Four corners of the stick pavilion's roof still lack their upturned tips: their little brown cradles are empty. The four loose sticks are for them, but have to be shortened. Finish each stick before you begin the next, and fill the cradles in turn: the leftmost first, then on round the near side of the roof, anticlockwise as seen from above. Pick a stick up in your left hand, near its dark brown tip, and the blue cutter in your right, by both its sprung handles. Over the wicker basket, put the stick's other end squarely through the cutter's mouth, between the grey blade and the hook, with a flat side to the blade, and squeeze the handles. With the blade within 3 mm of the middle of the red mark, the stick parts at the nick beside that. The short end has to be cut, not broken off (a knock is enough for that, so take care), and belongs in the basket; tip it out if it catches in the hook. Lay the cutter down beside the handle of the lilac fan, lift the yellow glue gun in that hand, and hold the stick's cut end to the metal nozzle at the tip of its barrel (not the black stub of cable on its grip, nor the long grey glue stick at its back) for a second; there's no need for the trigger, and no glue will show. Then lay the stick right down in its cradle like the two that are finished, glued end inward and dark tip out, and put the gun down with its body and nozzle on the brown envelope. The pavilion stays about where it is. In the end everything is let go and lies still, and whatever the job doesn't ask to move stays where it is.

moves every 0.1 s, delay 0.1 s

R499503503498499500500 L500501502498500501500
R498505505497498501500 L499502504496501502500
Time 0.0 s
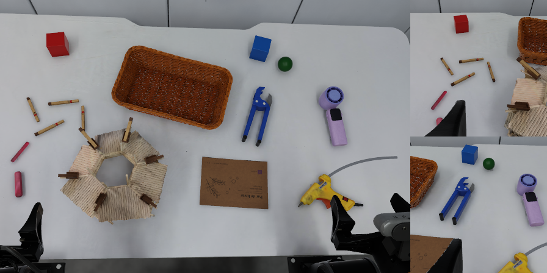C567 R578650285496546589600498505100 L431646278501546589600498500100

R495512513492497502500 L498504510491502505494
R492519520487496502500 L497506516487503507494
R491524527484497500494 L496507521484505509491
R490527531482497499494 L495507525483507510494
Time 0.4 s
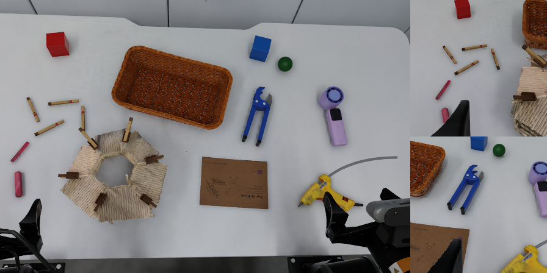C567 R575655289491557581600502510097 L430649282499559581600504498092

R493519524487498499500 L497504520488506507500
R492520525488500498500 L497505521489507505494
R491522525487501497500 L496507524487508505494
R493518521490502496500 L496504519490506504500
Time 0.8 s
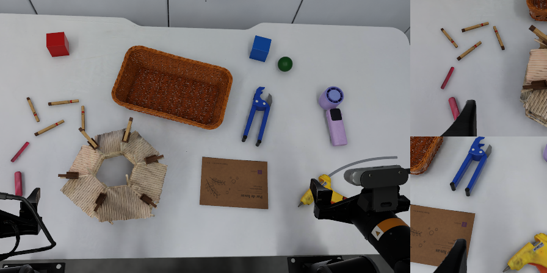C567 R573661295490570571599502511094 L429651287500570571599510490085

R496512517494503496500 L497502514494505503500
R497515521493505495492 L498505517493508501493
R493522527490505494492 L498510523489510501493
R491521529491504495500 L498511524488511502500
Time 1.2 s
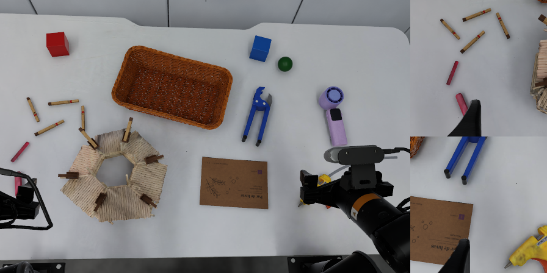C567 R570669301498580561600497507087 L426654294501579561597513481077

R489520532493504496495 L497513526489511501492
R488521534494505496495 L495514529489512501492
R488523535495506496500 L493515530490512502500
R488523536497506496495 L492518532491513501492
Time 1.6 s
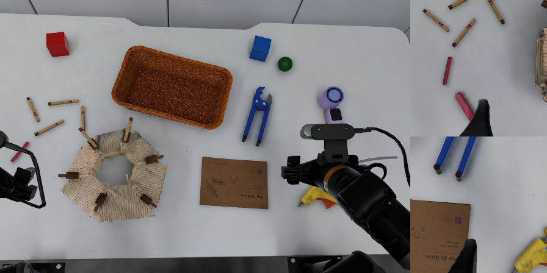C567 R567677310506585552600492501082 L424659302507588548593511466070

R487524536498506497495 L491521533491513500492
R487525535498506498500 L491523533492513500500
R486524535500506500495 L490525533493513499491
R486524534501506500495 L489527533494513499491
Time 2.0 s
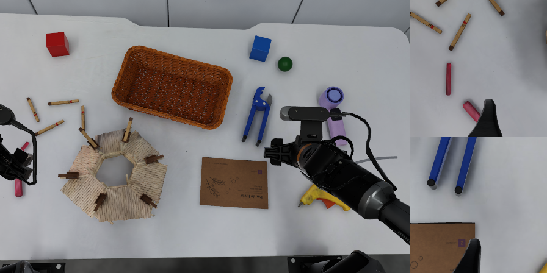C567 R563685319513587547599488494076 L421667310512592536588507454060

R487525534501506501500 L489528533495514499500
R491517525501504501500 L493520524497510499500
R491517525502504502495 L493522522498510498492
R491519527503505503495 L491526523498510498492
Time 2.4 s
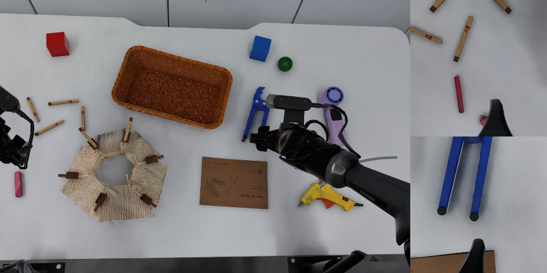C567 R558693328515587546599489488071 L416676320517595528580503440050

R490523531503506504500 L489531527498512498500
R492518525502505503500 L492525522498509498500
R493516523502504503500 L492526520499509498491
R494516522502504503500 L492530520499510498491
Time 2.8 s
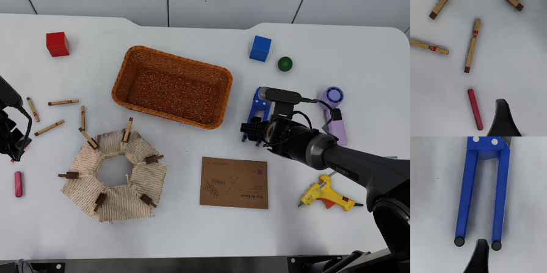C567 R555700336515587547598493481068 L413685326522595522572500431042

R494517523502505504500 L490534521500511498500
R495514519502504503500 L493528518500509498500
R497510514502503502495 L494524515500507498494
R498507511502502501495 L495521513500506498494
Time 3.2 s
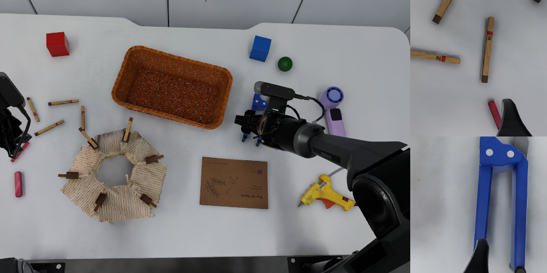C567 R552704341514587548597497477067 L409695331524595519565499424036

R499506509 L496520511500505498500
R500505508501501501500 L497518509500505498500
R500504507 L497515508501504498500
R500504506 L498512506501503498500
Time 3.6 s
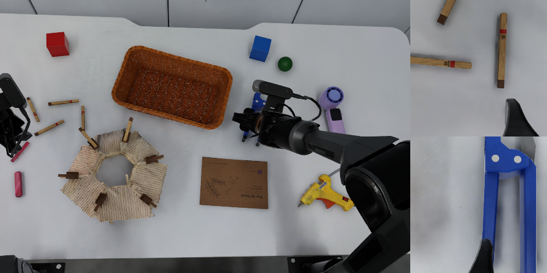C567 R551706343514586548597499475064 L407701334526595517559498419032

R501502505 L499510505
R501502504 L499509505500501498500
R502501503 L499509505500501498500
R502501503 L499510505500502498500
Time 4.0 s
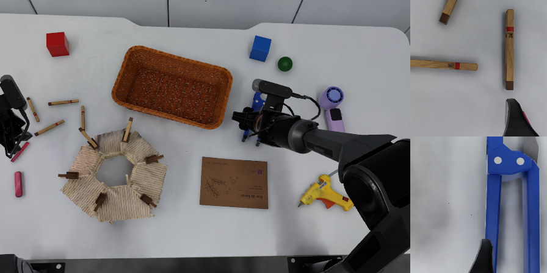C567 R551706344513586548597499474064 L406704336527595517557499418032

R502501503 L500508504
R501501502 L501505503
L502503502
L502502501
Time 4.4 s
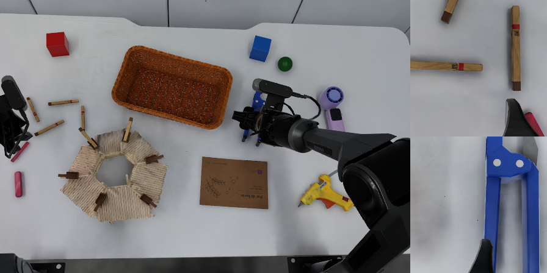C567 R551707344514586549597499475064 L406706336528595517555499417032

L502502501
L502501501
hold
hold
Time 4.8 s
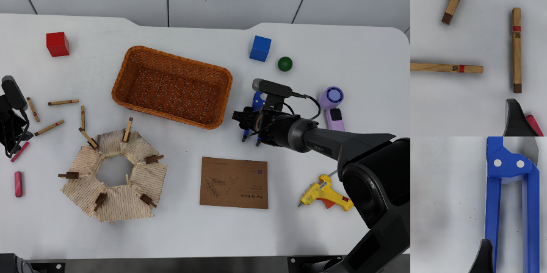C567 R551707345514586549597499475064 L406706336529594517556498417032

hold
hold
R501500500500498500500
R502500501499496501500
R503500501499491501500
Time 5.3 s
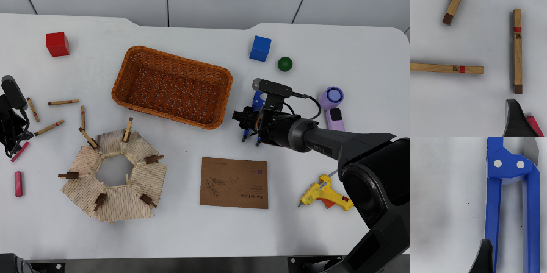C567 R551707345513586549597500475064 L406706337529594517556498417032

R505501501499487500500
R506500500499483500500
R507499500500480500500
R507499501501478500500
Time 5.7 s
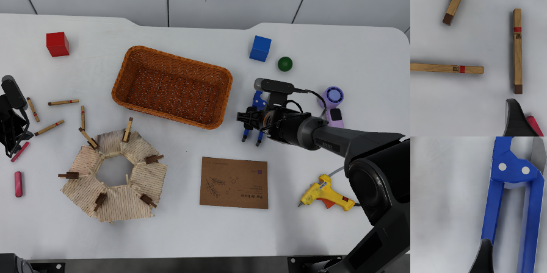C567 R554707346504587549600500492064 L406706337529594517556498417032

R506499501502478500500
R503498499502485500500
R503498499503485499500
R504498500504484499500
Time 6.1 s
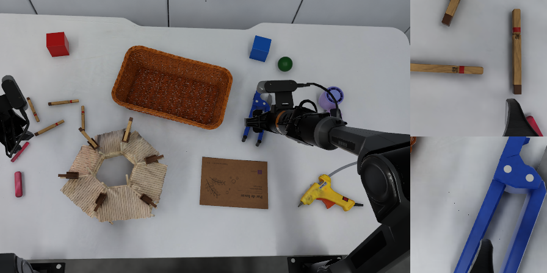C567 R556708348495586551599500512064 L406706336529594517556498417032

R503498499503486499500
R503497499504487499500
R503497500504486498500
R503497500504488498500
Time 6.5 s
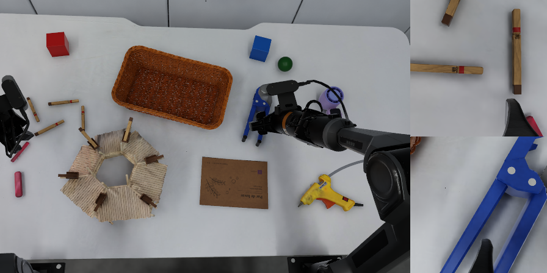C567 R558708349488584552596498526064 L406706336529594517556498417032

R501498499504490498500
R500498497502494499500
R499499497502497500500
R499499497
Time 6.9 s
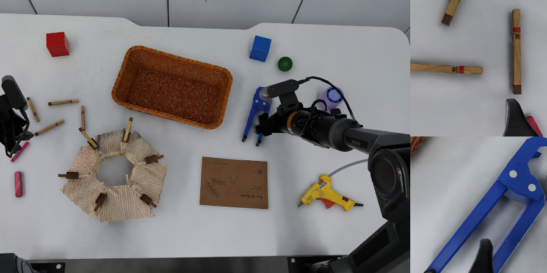C567 R559708349484583553593495535064 L406706336529594517556498417032

R499498497
R499499497
R499498498
R499498499
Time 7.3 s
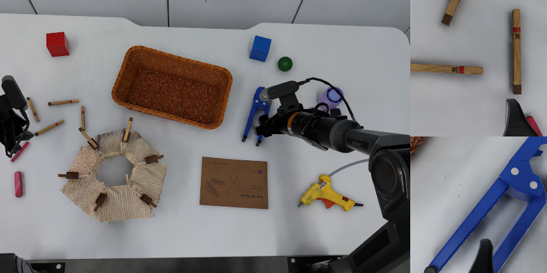C567 R559708349484583553594496535064 L406706336529594517556498417032

hold
hold
hold
hold
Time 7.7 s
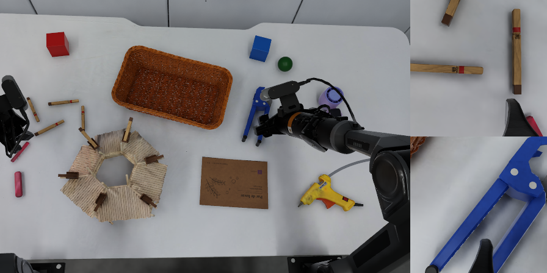C567 R559707349484583554594496535064 L406706336529594517556498417032

hold
hold
hold
hold
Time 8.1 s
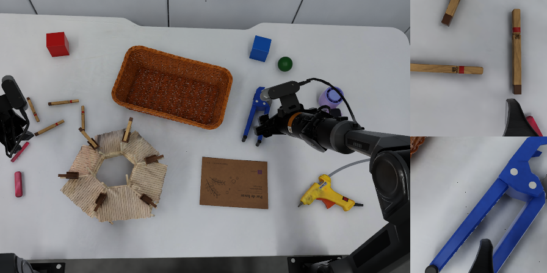C567 R559707349484583554594496535064 L406706336529594517556498417032

R496499501500500502500
R492498503501501503500
R483495506503503507500
R474492509505505510500
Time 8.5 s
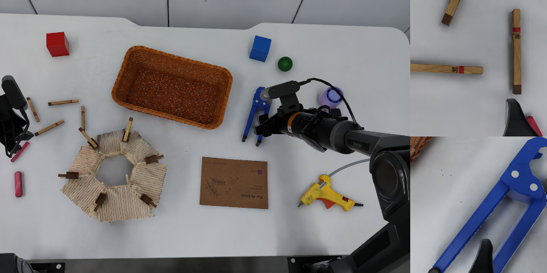C567 R557707349482582555594498533064 L406706336529594517556498417032

R469489513507507512500
R468488515508509512500
R475489515509512511500
R481491515508514509500
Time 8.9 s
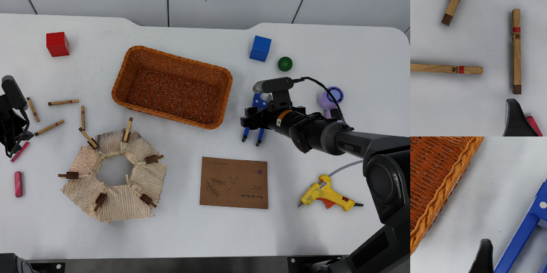C567 R547702353477574563597510524064 L406706336529594517556498417032

R490494512507517505500
R497498508505518502500
R504503502502519499500
R510506497499520497500
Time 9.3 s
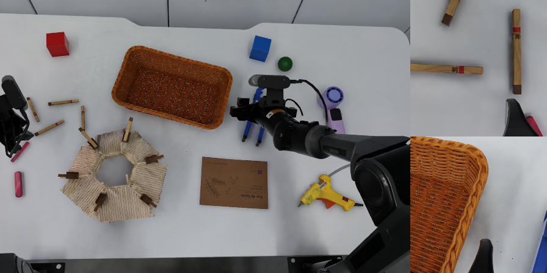C567 R544700356487568572599514505064 L406706336529594517556498417032

R513511489496520495500
R513513485494518494500
R510512486494514495500
R507511488494510496500
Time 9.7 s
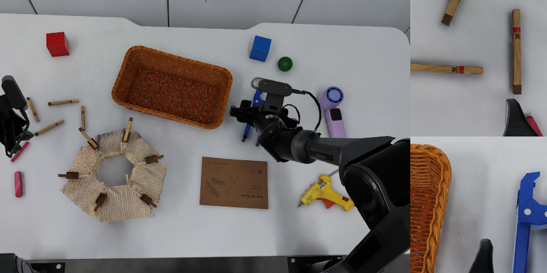C567 R549703352506571570598508483064 L406706336529594517556498417032

R504509490495507497500
R502508491496505497500
R501507493496504497500
R501507494497504498500
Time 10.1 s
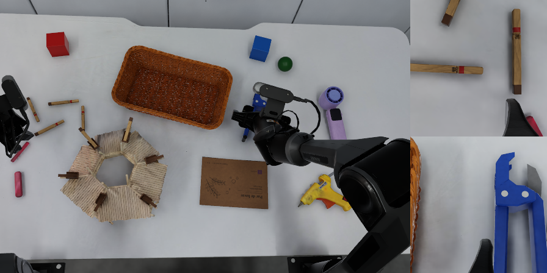C567 R551705348514574566597504475064 L406706336529594517556498417032

R499505497498502498500
R498505497498502499500
R498506496497502498500
R498506496497502499500
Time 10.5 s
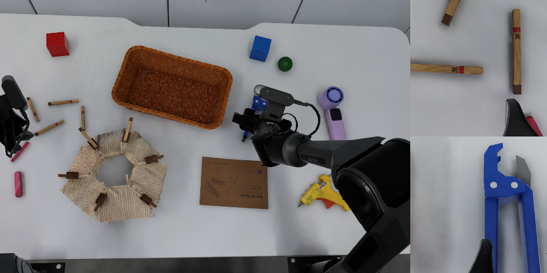C567 R552706346518576563596502471064 L406706336529594517556498417032

R498504498
R497503500
R496502502
R496502502
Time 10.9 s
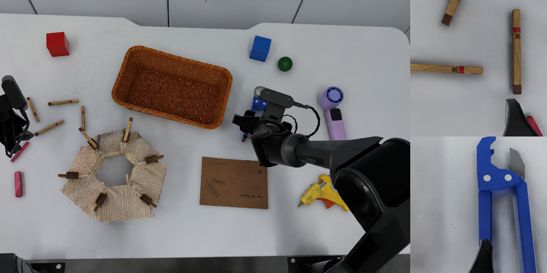C567 R553706345519577561595501469064 L406706336529594517556498417032

R496502502
R496502502
R496502502
R497501501
hold
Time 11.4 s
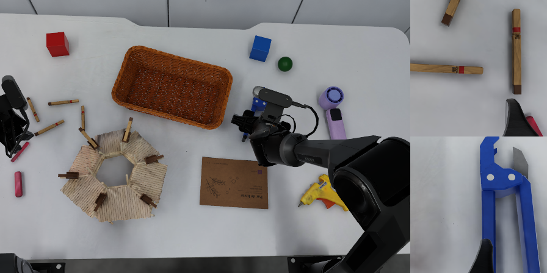C567 R552707345519577561595501470064 L406706336529594517556498417032

hold
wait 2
R500504506 L502505502
R500509512 L505510505
R501516519 L508517508500501501500
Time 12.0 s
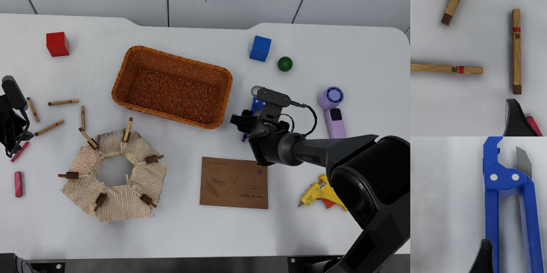C567 R551708347519577561596500471064 L406707336530594516556497417032

R502519523 L509520511
R502518522 L508519511
R500512515 L505512509
R500512510 L503509507
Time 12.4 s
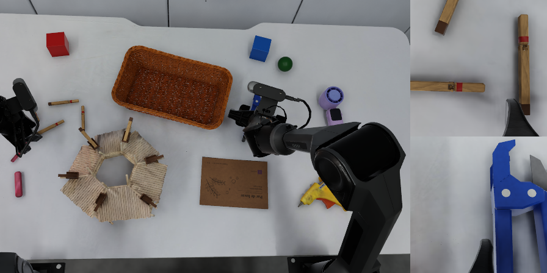C567 R552713353520576562596498470064 L409713338530594515555496417032

R500512508 L501508506
R501513507 L501509505
R500511506 L501508504
R500510505 L501507504
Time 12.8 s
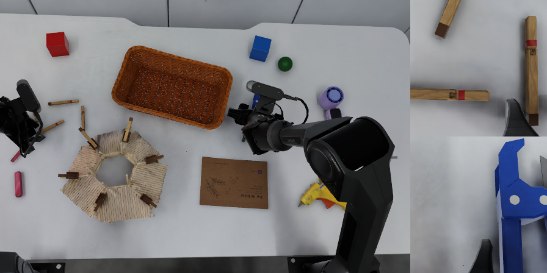C567 R552717355520576562596498471064 L410715339529594516555496417032

R500507504 L501505503
R501507504 L501505503
R501508504 L501506503
R501508504 L501506503
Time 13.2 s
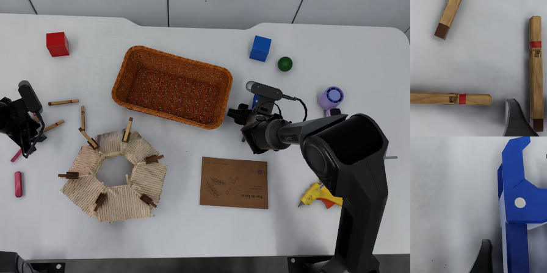C567 R552719357520576562596499471064 L410717340529594516555497417032

R500506502 L500505502
R500503501 L500505502
L500505501
L500505501
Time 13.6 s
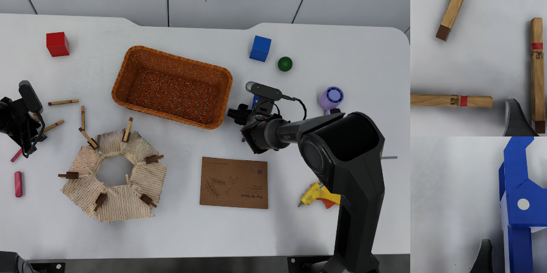C567 R552721357520576562596499471064 L410717340530594516555497417032

L500505501
L501505501
L501504500
L501504500
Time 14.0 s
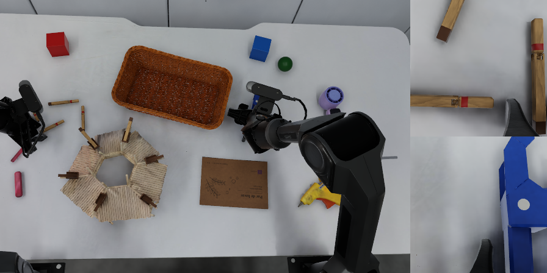C567 R552721357519577561596500471064 L410717340529594517555498417032

L501504499
L501504499
L501504499
L501503499
L501502499
L501502499
L501502499
L501502499
L501502499
L501502499
L501502499
L501502499
L501502499
R500500500500500499478 L501502499500501500468
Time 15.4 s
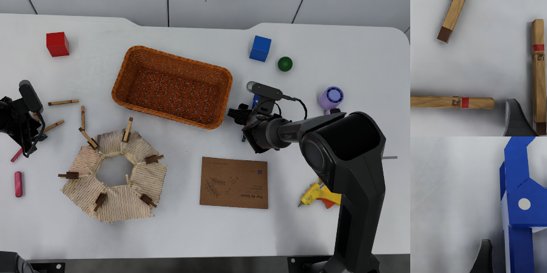C567 R552721357519577561596500471064 L410717340529594517555498417032

R500500500500500499478 L501502499500501500468
R500500500500500500490 L502502496499501499483
L503502495498501499495
L503502495498501499495
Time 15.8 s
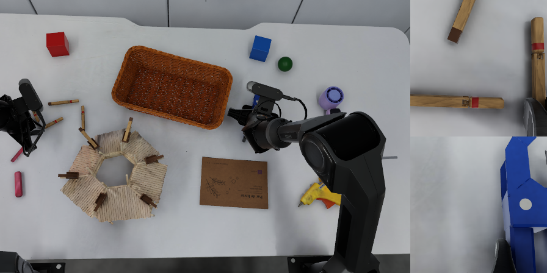C567 R552721357519577561596500471044 L409717342528594519555500417006

L503502495498500499495
R499493499 L502496495
R499487498501500500500 L501489495
R499474499504499499500 L504478495497498498494
R498463500506498499500 L506467498498496498494
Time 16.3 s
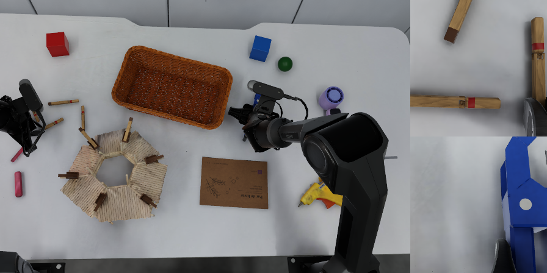C567 R552718357519576562595501470044 L410716340529594516555497417006

R497457508509495496500 L512460504498491497494
R498454515512492494500 L518458509497486496494
R498459525514489492500 L524464512496482494494
R497464532516487491500 L528468515496480493494
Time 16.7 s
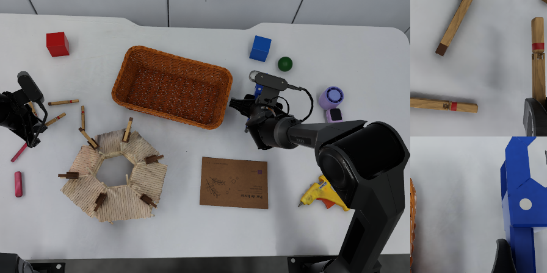C567 R551705362516569571597501478044 L416707341532594515565489425006

R498475526513490493500 L520475512498485495494
R496473529514490494500 L522475513497484495494
R493471533516488494500 L527473515496482493494
R495477526513491495500 L521475514498485495494
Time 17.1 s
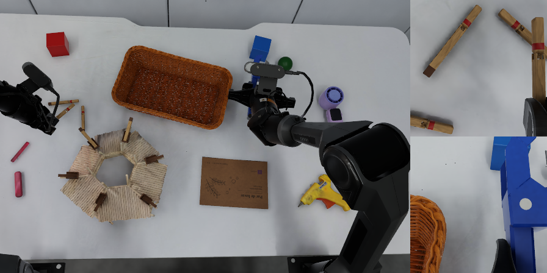C567 R548698370509557581600497492044 L424703344535593514577480439006

R492476526514489495500 L524474514498484494494
R488474528515487495500 L528472515497481493494
R483470530517484495500 L535468516495478491494
R480467530517482494500 L538466516494477490494
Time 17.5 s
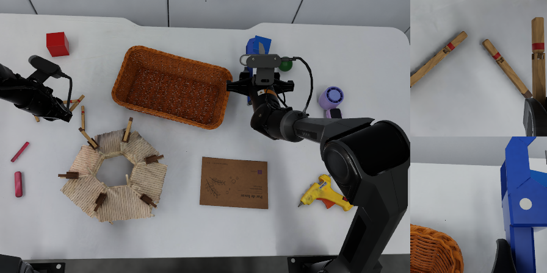C567 R545692379498546589600493506044 L433699348538591514585471456006

R477468525517480495500 L538466515493477490494
R475470522516480495500 L538466515493477489494
R473473517516479496500 L539466514493478489494
R471475514515479496500 L539465513492478489494
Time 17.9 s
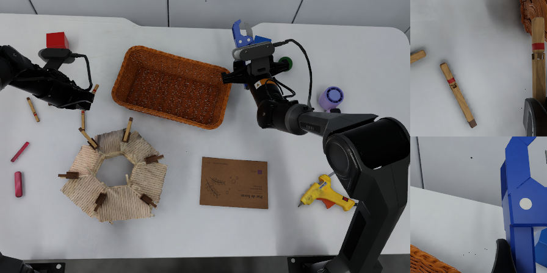C567 R538686385482534592596486524044 L444694351544589514589460478006

R470478509513478496500 L540464512492478489494
R469479506512477496500 L540464511491478489494
R469483501511477496500 L540464510491479489494
R470486497510476497500 L540463510491480489494
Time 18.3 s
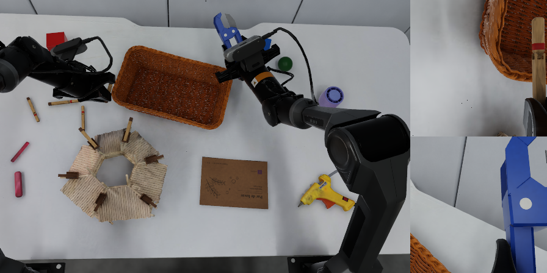C567 R528681388458525587585476547044 L458688354550585514585448508006

R471490492508476496500 L540463509490480489494
R472493489507475496500 L540463508489480489494
R474497486505475496500 L540464506488480488494
R476501483504475495500 L540465505488480488494
